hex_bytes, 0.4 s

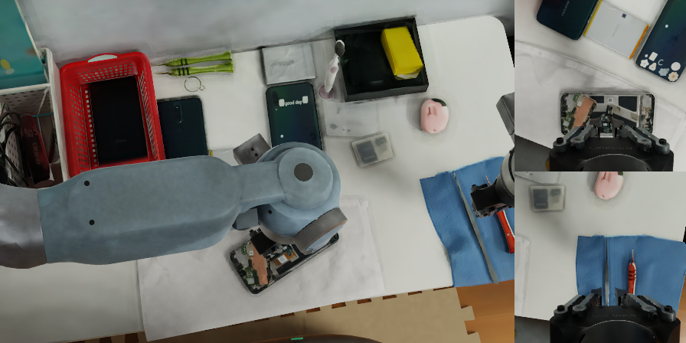R 317 988 230, 0 100 0, 96 0 28, 19. L 35 1009 188, -1 100 0, 84 1 54, 17. Camera 1054, 0 96 28, 100 0 0

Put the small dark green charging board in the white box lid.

800800800800800800CCE9805C47ED8078018C6FCF
